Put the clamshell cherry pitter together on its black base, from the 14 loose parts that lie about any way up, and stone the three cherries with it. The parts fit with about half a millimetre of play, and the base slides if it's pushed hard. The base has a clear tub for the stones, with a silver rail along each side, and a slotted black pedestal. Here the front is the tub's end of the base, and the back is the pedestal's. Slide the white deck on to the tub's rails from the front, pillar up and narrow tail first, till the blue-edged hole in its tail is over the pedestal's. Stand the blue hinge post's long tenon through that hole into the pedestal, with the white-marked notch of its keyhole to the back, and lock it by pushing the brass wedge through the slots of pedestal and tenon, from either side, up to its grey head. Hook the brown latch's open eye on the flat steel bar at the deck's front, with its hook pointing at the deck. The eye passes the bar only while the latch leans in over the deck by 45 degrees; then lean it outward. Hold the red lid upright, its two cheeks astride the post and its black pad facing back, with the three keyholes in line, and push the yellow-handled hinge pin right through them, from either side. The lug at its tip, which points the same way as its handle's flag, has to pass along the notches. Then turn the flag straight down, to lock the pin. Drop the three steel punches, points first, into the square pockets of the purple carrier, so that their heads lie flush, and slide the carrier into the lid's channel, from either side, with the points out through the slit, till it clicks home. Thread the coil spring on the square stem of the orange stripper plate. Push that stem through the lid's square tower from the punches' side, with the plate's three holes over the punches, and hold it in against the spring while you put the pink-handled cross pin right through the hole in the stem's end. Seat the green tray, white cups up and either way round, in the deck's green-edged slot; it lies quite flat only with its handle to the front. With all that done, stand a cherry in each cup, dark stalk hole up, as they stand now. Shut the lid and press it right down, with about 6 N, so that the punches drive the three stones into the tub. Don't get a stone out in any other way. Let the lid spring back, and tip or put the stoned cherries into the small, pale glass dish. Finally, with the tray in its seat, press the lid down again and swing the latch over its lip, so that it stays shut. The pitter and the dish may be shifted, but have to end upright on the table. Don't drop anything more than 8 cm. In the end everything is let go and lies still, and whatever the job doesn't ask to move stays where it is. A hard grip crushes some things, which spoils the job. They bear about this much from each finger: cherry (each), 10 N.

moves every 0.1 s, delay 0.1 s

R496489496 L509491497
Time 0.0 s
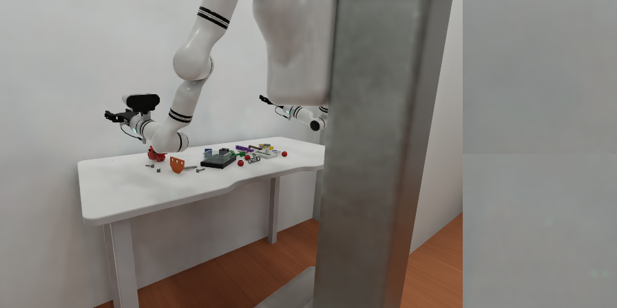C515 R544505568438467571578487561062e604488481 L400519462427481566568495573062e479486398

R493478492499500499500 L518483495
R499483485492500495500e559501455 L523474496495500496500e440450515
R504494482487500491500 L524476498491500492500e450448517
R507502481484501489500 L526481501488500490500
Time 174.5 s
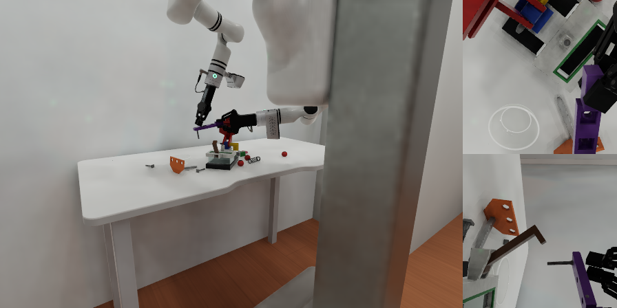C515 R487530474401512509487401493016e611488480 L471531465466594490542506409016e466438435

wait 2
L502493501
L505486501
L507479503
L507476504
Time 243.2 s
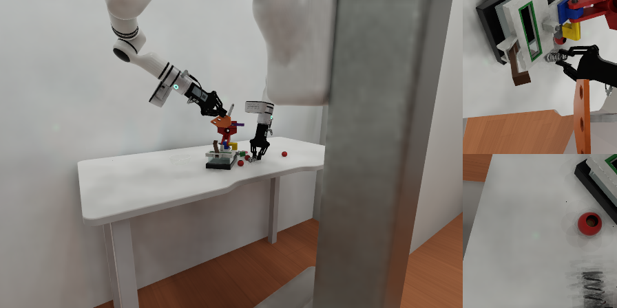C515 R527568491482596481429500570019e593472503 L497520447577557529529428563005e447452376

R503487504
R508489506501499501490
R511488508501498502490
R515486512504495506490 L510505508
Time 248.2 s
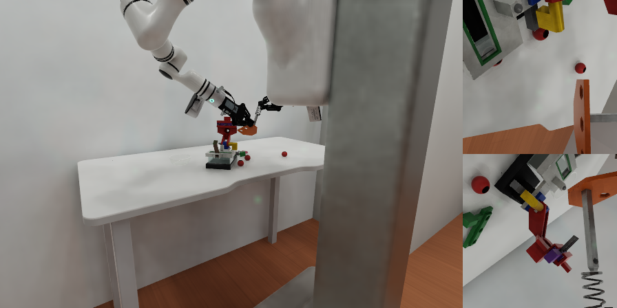C515 R529515496408525529462431438018e651467459 L521530465577557529529428563005e453464391

R498500499
hold
R499501499
hold
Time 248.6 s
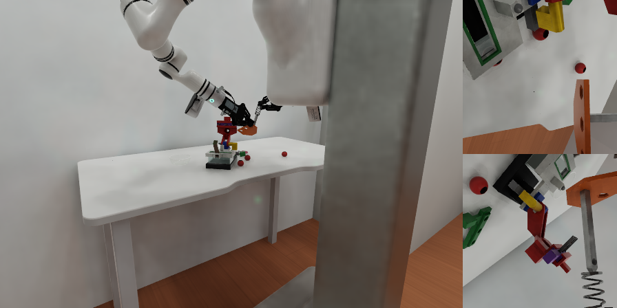C515 R529515495408525529462431439018e651467458 L521530465577557529529428563005e453464391

R500501499
R500501499
R499501498
R499500498
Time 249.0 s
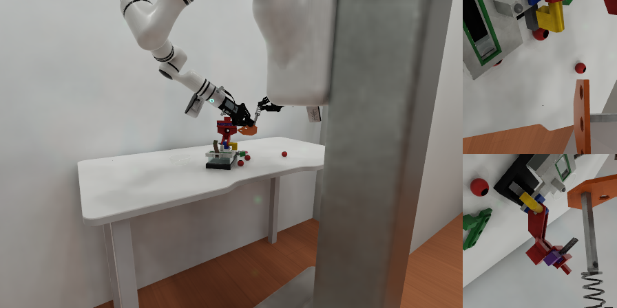C515 R529515495408525529462431439018e651468458 L521530465577557529529428563005e453464391

R499500498
R498500499
R498501499
R498501499
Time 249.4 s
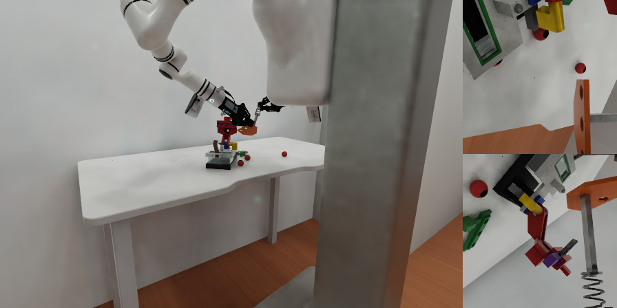C515 R529516495408525529462431439018e651468458 L521530465577557529529428563005e453464391

R499501499
R500501499
R500501499
R499501499
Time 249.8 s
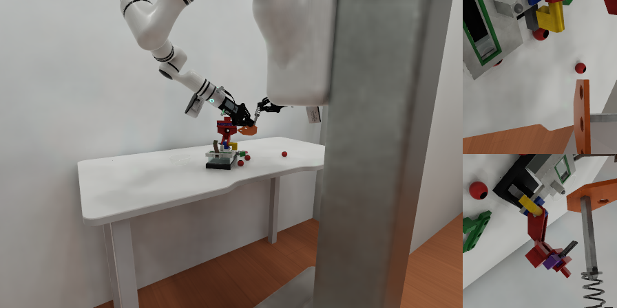C515 R529516494408525529462431439018e651468457 L521530465577557529529428563005e453464391

hold
hold
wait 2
R498505496
R496509492
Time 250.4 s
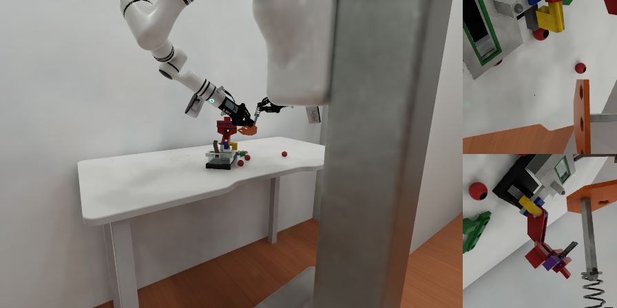C515 R528517493408525529462431438018e650469457 L521530465577557529529428563005e453464391

R495511491
R495510491
R496510491
R496510491
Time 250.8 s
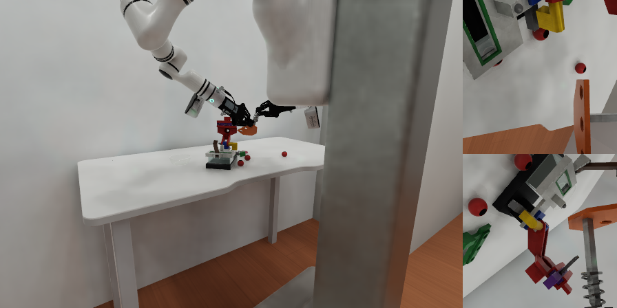C515 R526521490408525529462431438018e648472454 L521530465577557529529428563004e453464391

R495510491
R495510491
R496509492
R496508493
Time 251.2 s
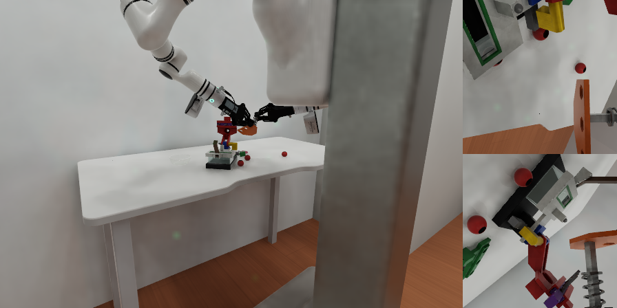C515 R525526486408525529462431438018e645474452 L521530465577557529529428563004e453464391

R497506495
R497505496
R498505496
R498505496
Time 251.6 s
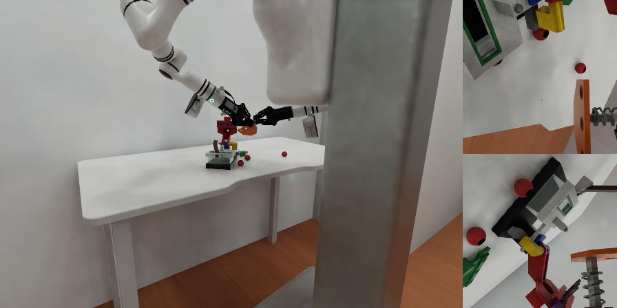C515 R524528484408525529462431438018e643476450 L521530465577557529529428563004e453464391

R498504496
R498505496
R499503498
hold
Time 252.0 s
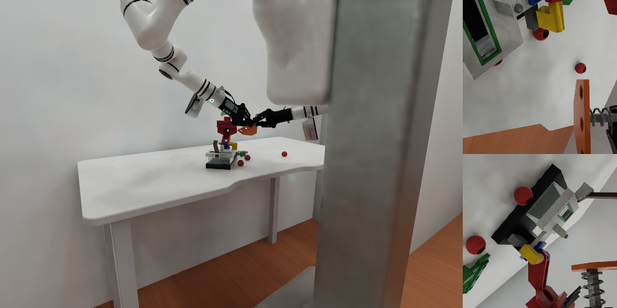C515 R523530482408525529462431439018e642477449 L521530465577557529529428563004e453464391

hold
hold
R500500500500500501514
R500500500500500500511
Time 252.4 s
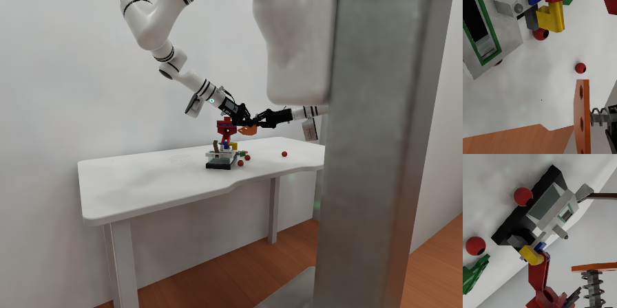C515 R523530482408525529462431438021e642477449 L521530465577557529529428563005e453464391

R499500500500500500507
R499498501
hold
hold
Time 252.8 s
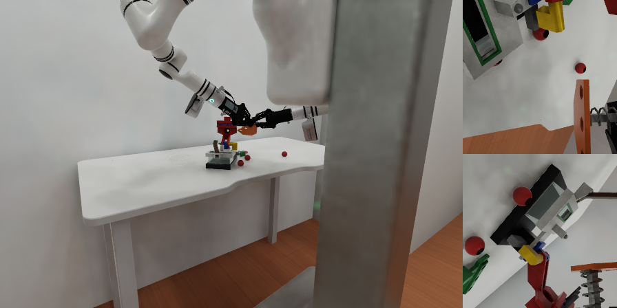C515 R523530482408525529462431439028e642477449 L521530465577557529529428563005e453464391

R501496505
R501492509
R501488512
R501489512
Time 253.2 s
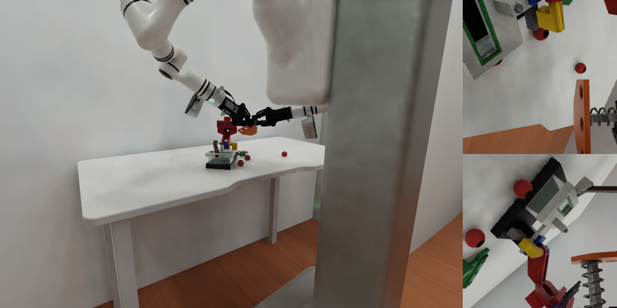C515 R523528484408525529462431438028e643477450 L521530465577557529529428563005e453464391

R501485516
R502482520
R502481519
R502484517
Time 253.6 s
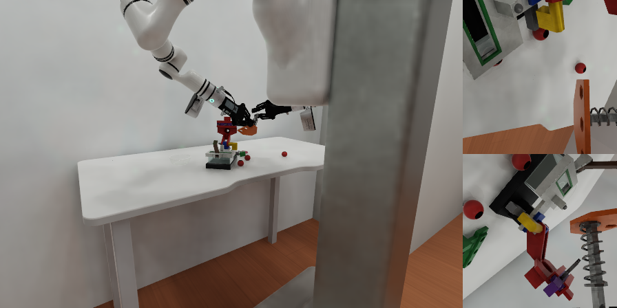C515 R523521491408525529462431439028e645475455 L521530465577557529529428563005e453464391

R501491509
R500497502
hold
hold
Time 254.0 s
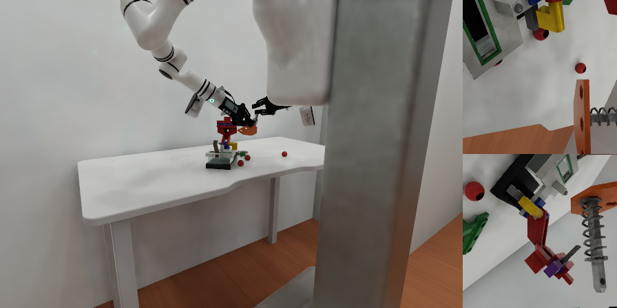C515 R524518495408525529462431438028e647473458 L521530465577557529529428563005e453464391

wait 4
R498500504495501500493
R496500508491503500493
R493499514488505500500
R491500515484507500500
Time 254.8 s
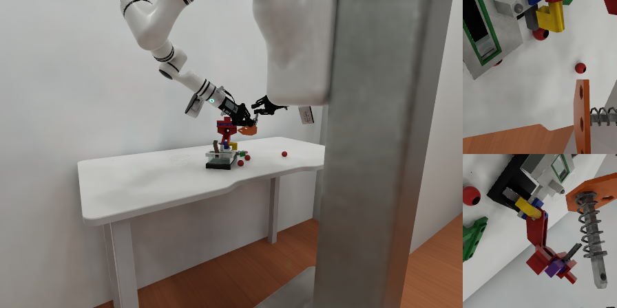C515 R522519498409529530459424449022e645474459 L521530465577557529529428563005e453464391

R490499516483507500500
R490500515482507500500
R491501514483508500500
R491501512483509500500
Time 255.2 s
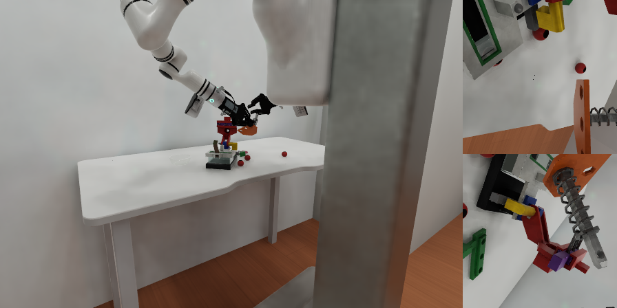C515 R520519504412537531454416472022e641478459 L521530465577557529529428563005e453464391

R491501512483509500500
R491501512483509501500
R492502511483510501500
R492502510484510501500
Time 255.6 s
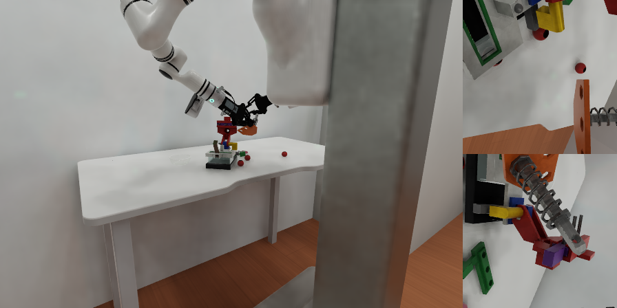C515 R517521510417545533452412501022e632485457 L521530465577557529529428563005e453464391

R492502510484510501500e478511506
R493503510484510501500e480509511
R494503511487510500500
R495505509486511500500
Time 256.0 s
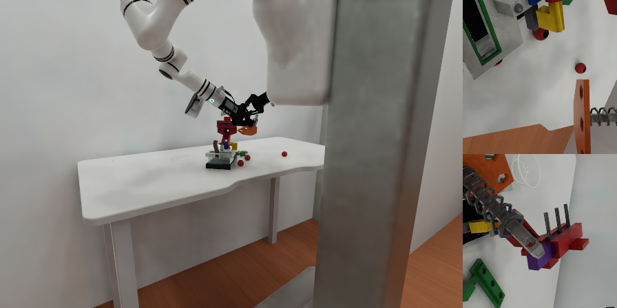C515 R515522515423554534456416533022e622490459 L521530465577557529529428563005e453464391

R495506508485512500500e483505513
R496506508485512500500e487502518
R498507508488511499500
R498508508487512500500
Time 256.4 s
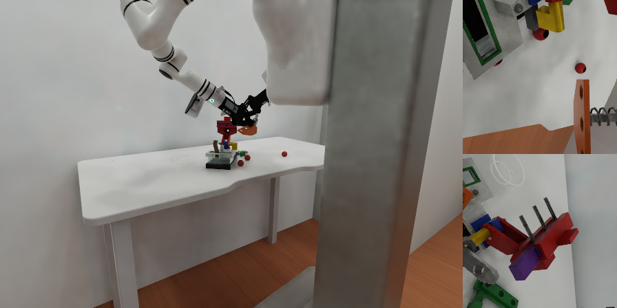C515 R514525519429561535465426558022e614492462 L521530465577557529529428563005e452463390

R497508505486513501500e486501512 L498498492499500502496
R498508505486514500500e490499516 L496496484498499503496
R500509506488513499500 L491498485493495508496
R500509506488513500500 L488500490489492512496
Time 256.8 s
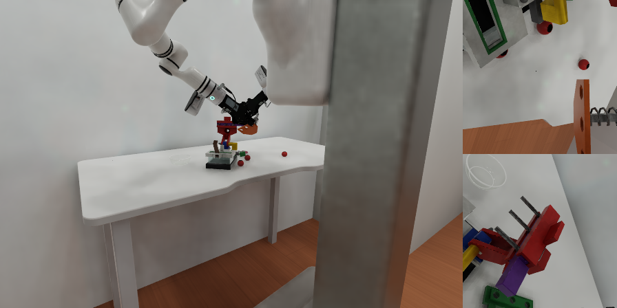C515 R513528520435567535478439576022e609493466 L521529461574560529530432567004e451460389

R499509503488514501500e489500509 L487497496492494514496
R500510503488515500500e492498512 L485498498492494515496
R502511504490513499500 L485499500492494515496
R502511503489514500500 L485498502492495515496
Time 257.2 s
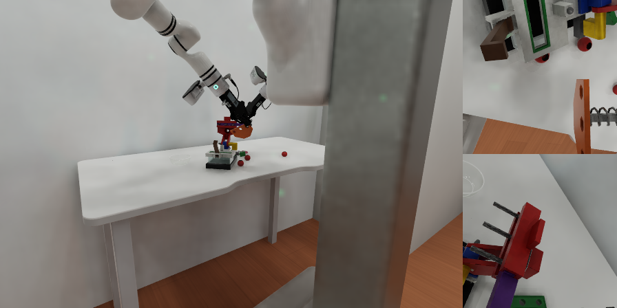C515 R514532523444574536499456590022e603493468 L516530457556579524531453583004e446445395

R501511500488515501500e490499506 L486498504492496515496
R502511500489516500500e493498510 L486498505492496516496
R505512502491515499500 L487498506492496516496
R504513500491515500500 L488498508492496515496e514487537
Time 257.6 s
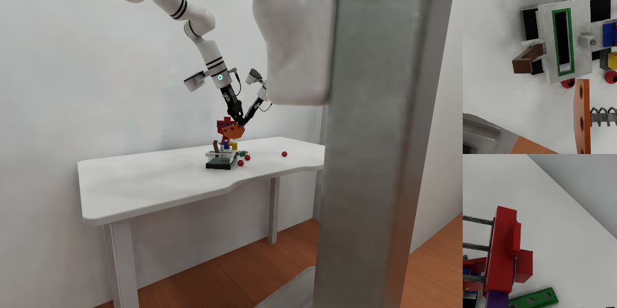C515 R515536523450579535519470594022e598492470 L510530458539591517530470591004e447435407

R504513498490516500500e492499503 L490500509491496515496e519492539
R504514497490517500500e495498508 L491501509491496515496
R506514499492516499500 L493501511491496514496
R507514498492516499500 L493501512490496514496
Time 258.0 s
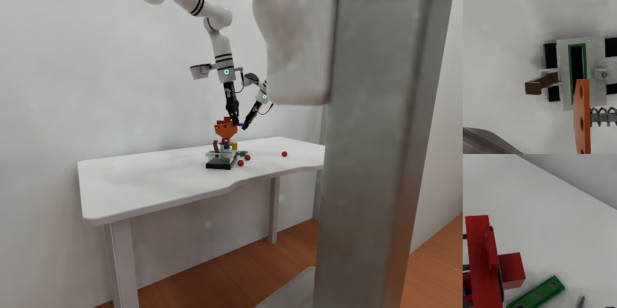C515 R517542522459584535542484589022e595492470 L505530461517598506526490596004e455430423

R505514495492517500500e496499505 L494501514489495514496
R506515496493517500500e498498507 L496502516490495513496
R507513498495513499500 L499503518494498507496
R506510498496509499500 L501503517
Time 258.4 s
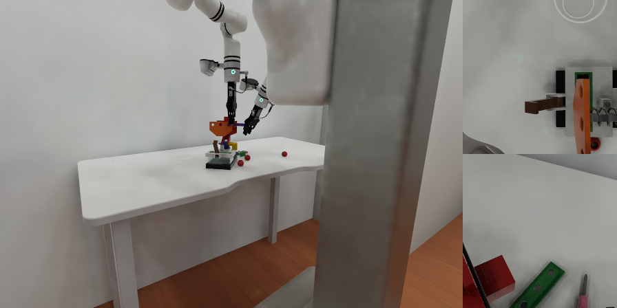C515 R520548521468588534565494576022e592492471 L502531468499600491519509598004e469429437

R503508496497507500500 L500503514
R503506498498506500500e504497511 L500502512
R502504499498504500500e506496515 L500501507
R505504502499504499500 L501500503
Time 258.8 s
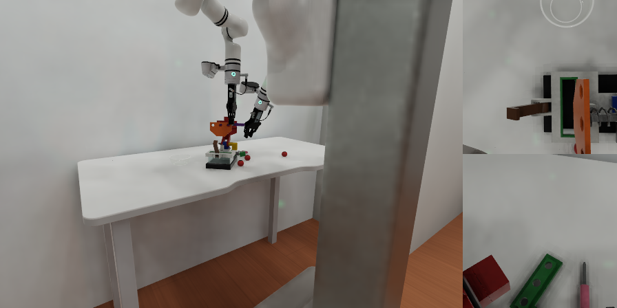C515 R520551519470590533572498570022e592491473 L501532473498600491519509598004e473431440

R505506499498506499500
R503507496498506499500e501497508
R503507497498507500500e503496513
R505507500498506499500
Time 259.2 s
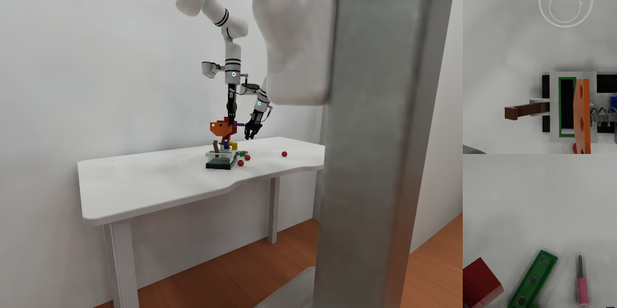C515 R521553518474591533577499563022e593491475 L501532473498600491519509598004e473431441

R504505501499504499500
R501502499
Re502498507
Re503498507
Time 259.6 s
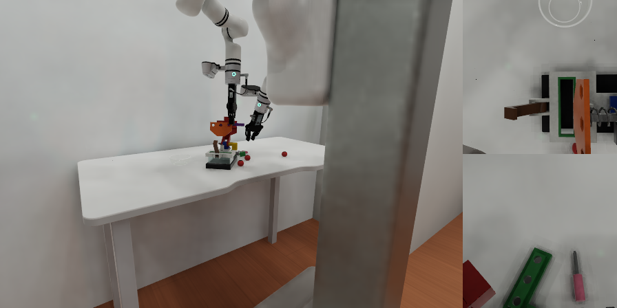C515 R522554518476591533580500559022e593490477 L501532473498600491519509598004e473431441

R500500502
hold
hold
hold
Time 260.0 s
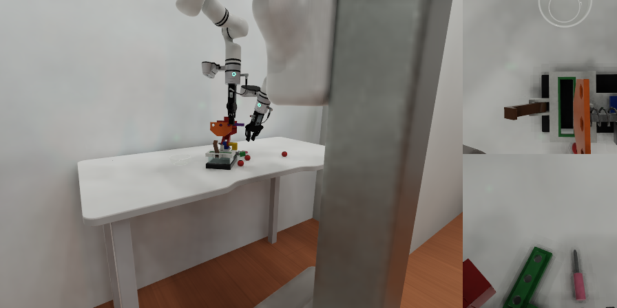C515 R522554518476591533580499560022e593489478 L501532473498600491519509598005e474431441

hold
R496510506
R491520512
R491522513e496492517
R492518510e497491519
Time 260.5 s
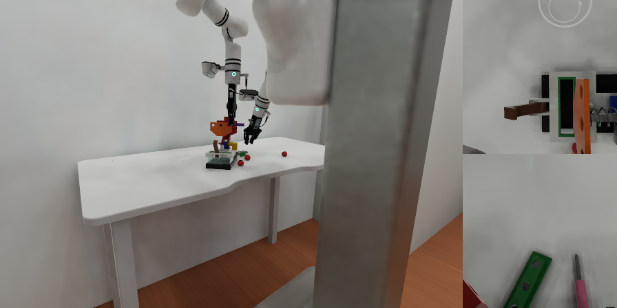C515 R520561521476591533580500559022e592488480 L501532473498600491519509598004e474431441

R497510510
R497509506
R496511503
R496510502e498493513
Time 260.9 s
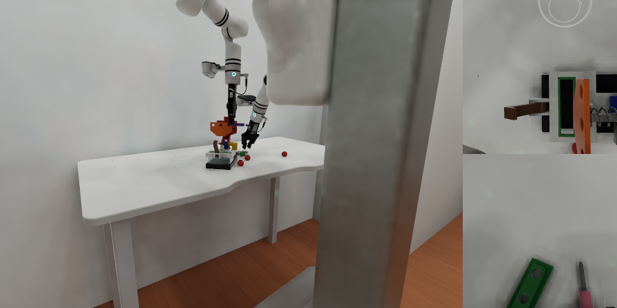C515 R519565524476591533580499560022e591486484 L501532473498600491519509598004e474431441

R497507502e499491515
R499504507
R499505504
R498506502
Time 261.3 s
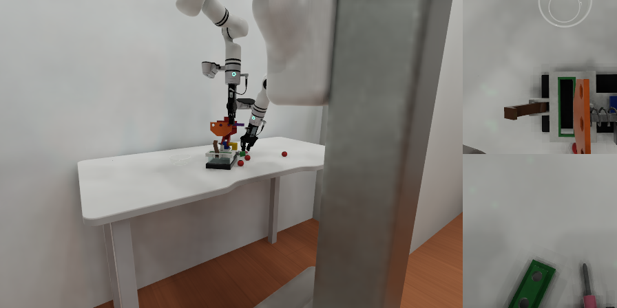C515 R518569526476591533580499560022e590484488 L501532473498600491519509598005e474431441

R498504500e498495508
R498503499e499494510
R499502503
R500502503500500500493
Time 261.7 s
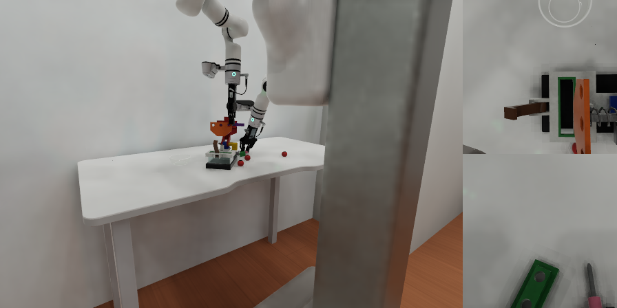C515 R517570526476591533580499560022e589483490 L501532473498600491519509598005e474431441

R500501501499500500493
R500500501500500500480
R500500501500501500483
R500500500500500500489e500497504
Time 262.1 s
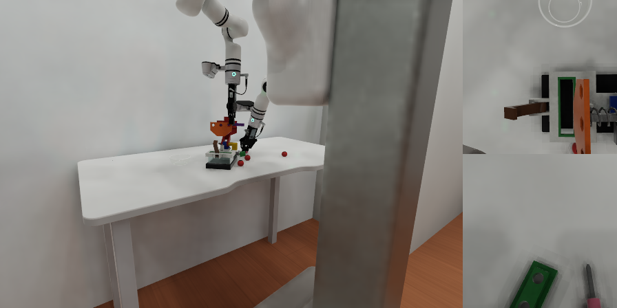C515 R517571526476591533580500560011e589483490 L501532473498600491519509598005e474431441

R500500499500500500489e500497504
R500499501500500500489
hold
hold
